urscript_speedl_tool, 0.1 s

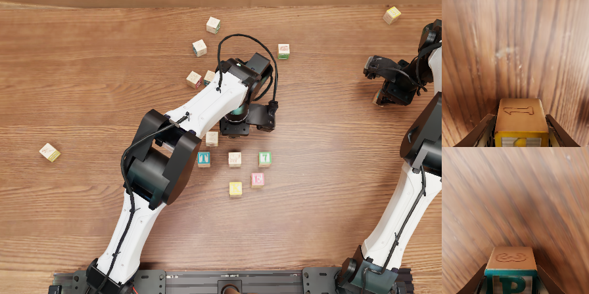R 430 871 448, -16 98 6, 48 2 88, 30. L 37 873 355, 0 100 -1, 1 -1 -100, 30. Camera 895, 1 94 33, 100 -1 0

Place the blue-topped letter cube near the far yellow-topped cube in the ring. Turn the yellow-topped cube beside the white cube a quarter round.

speedl(in_tool([0.006, 0.009, -0.033, -0.06, 0.01, -0.01]), a=5) # right
rq_move(205) # right
speedl(in_tool([-0.001, -0.009, -0.009, 0.00, -0.08, -0.37]), a=5) # left
rq_move(205) # left
